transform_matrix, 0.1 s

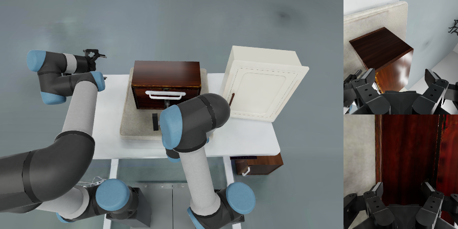R 484 57 125, 92 10 -37, 37 3 93, 70. L 526 344 363, 52 -57 -63, 77 0 64, 85. Camera -146 23 1050, 53 1 -85, 2 -100 1
right matrix: -0.105 0.372 0.922 0.484 0.994 0.035 0.100 0.057 0.005 0.928 -0.373 0.125; gripper: 0.070
left matrix: 0.371 0.768 0.523 0.526 0.818 -0.003 -0.575 0.344 -0.439 0.641 -0.629 0.363; gripper: 0.085

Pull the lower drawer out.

right matrix: -0.107 0.373 0.922 0.487 0.994 0.036 0.101 0.058 0.005 0.927 -0.374 0.118
left matrix: 0.370 0.768 0.523 0.526 0.818 -0.004 -0.575 0.345 -0.439 0.641 -0.630 0.363
